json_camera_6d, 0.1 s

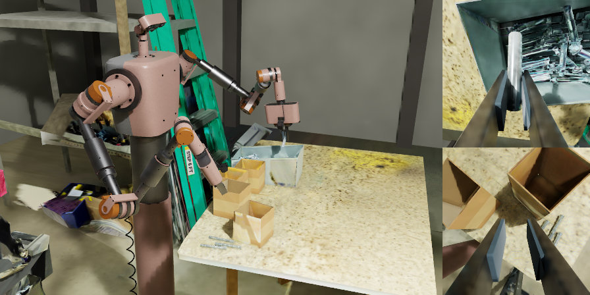R 3 141 1610, 43 74 52, 26 45 -85, 21. L 282 -39 2062, 15 94 29, -90 1 44, 11. Camera 862, 0 -94 -34
{"right": {"position": [0.003, 0.141, 1.610], "rotation": [0.864, -0.503, -0.006, 0.258, 0.454, -0.853], "gripper": 0.021}, "left": {"position": [0.282, -0.039, 2.062], "rotation": [-0.410, 0.331, -0.850, -0.899, 0.009, 0.438], "gripper": 0.011}}

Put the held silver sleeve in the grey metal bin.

{"right": {"position": [-0.048, 0.175, 1.572], "rotation": [0.952, -0.294, -0.090, 0.021, 0.356, -0.934], "gripper": 0.020}, "left": {"position": [0.287, -0.047, 2.087], "rotation": [-0.407, 0.398, -0.822, -0.893, 0.016, 0.450], "gripper": 0.000}}
